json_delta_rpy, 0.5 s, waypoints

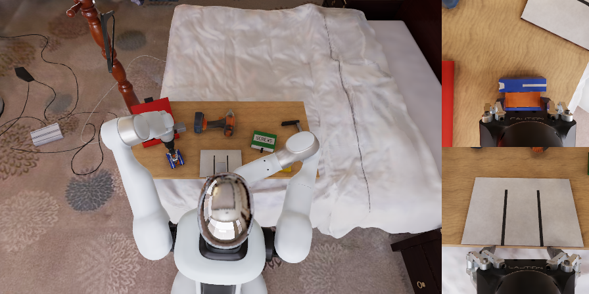R 383 26 138, 50 3 -87, 6 -100 0, 95. L 472 276 154, -8 -4 -100, -88 -46 9, 60. Camera -168 6 1376, 51 2 -86, 5 -100 1

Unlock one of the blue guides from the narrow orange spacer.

{"right": {"position": {"x": -6.7, "y": 1.1, "z": 33.5}, "rotation": {"roll": 2.4, "pitch": 0.0, "yaw": 0.3}}, "left": {"position": {"x": -0.5, "y": -1.3, "z": 29.4}, "rotation": {"roll": -0.1, "pitch": 0.1, "yaw": -0.1}, "grip": 0.19}}
